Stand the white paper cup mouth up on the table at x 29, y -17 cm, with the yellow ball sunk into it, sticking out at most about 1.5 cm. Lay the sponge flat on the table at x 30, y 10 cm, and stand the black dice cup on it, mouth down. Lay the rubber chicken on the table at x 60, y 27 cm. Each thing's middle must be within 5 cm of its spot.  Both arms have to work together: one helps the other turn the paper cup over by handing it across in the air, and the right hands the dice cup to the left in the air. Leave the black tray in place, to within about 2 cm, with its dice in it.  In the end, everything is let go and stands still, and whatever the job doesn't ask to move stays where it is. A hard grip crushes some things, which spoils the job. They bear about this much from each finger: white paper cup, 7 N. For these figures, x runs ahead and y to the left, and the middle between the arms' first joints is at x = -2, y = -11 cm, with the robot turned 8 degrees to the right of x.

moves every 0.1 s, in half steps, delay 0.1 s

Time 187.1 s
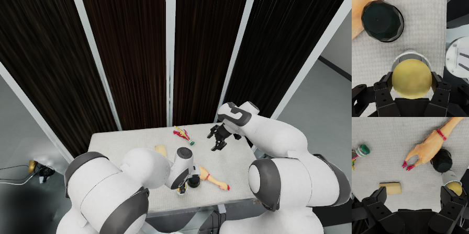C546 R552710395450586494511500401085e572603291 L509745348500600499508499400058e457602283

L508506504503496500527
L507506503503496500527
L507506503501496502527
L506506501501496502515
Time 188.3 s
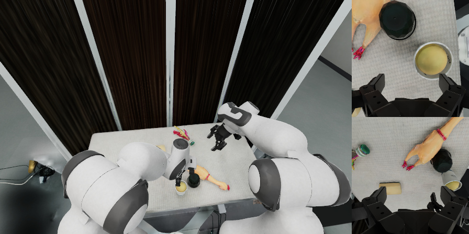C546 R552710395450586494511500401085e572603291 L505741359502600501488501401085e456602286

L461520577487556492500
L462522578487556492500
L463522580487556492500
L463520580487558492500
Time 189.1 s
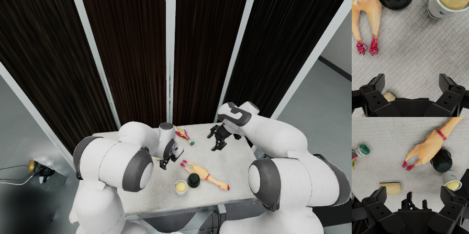C546 R552710395450586494511500401085e572603291 L492747384505600492438497421085e455607306

L460514582490560493500
L460514582490560493500
L465512571491560494500
L471510560491560494500
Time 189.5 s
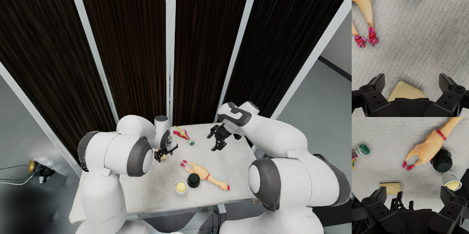C546 R552710395450586494511500401085e572603291 L485750396506599487419497441085e453612317

L471514560491554494500
L473514556491548494500
L474514553492540496500
L476510546495532496500
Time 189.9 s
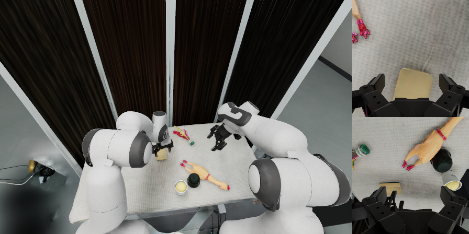C546 R552710395450586494511500401085e572603291 L481753405505599484408498462085e452617325

L481508538495528496500
L484506529495524496500
L486502522493522497500
L488498518494520499500
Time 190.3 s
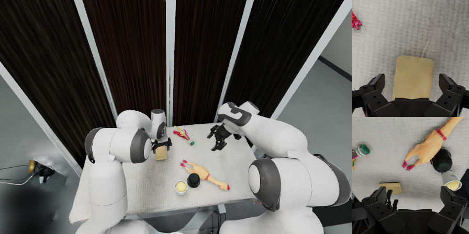C546 R552710395450586494511500401085e572603291 L478756411505598482404499472085e450622330

L489498515494520499500
L490496514496520498500
L489496513496518498500
L490496510496516498500
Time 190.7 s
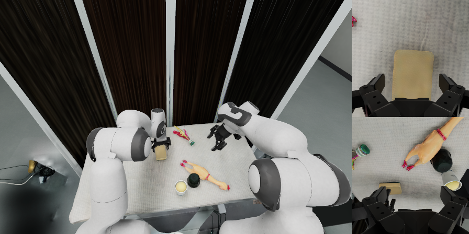C546 R552710395450586494511500401085e572603291 L477757414504598482403500477085e450624333

L492494506494514499500
L494490502494512499500
L496488498494510499500
L496488498497510500500
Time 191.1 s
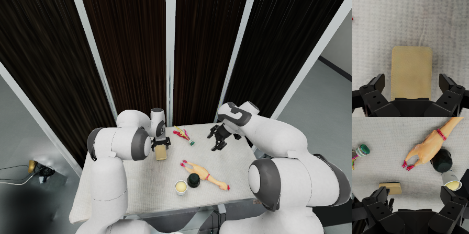C546 R552710395450586494511500401085e572603291 L476758415504598481402500480085e450626334

L497486495497510500500
L497486495497508500500
L497488495497506500500
L498488497
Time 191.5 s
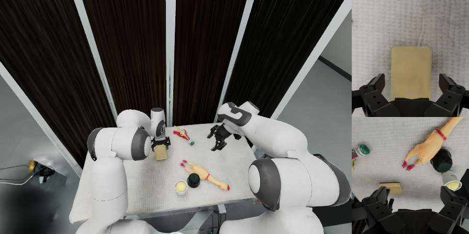C546 R552710395450586494511500401085e572603291 L476758415503598480402500482085e450626334

L498490497
L498492497
L499494496
L502494496
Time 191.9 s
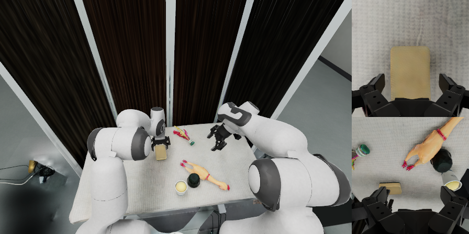C546 R552710395450586494511500401085e572603291 L476757415503598479401500484085e449626334

L502496496
L504496495
L504498495
L504500495
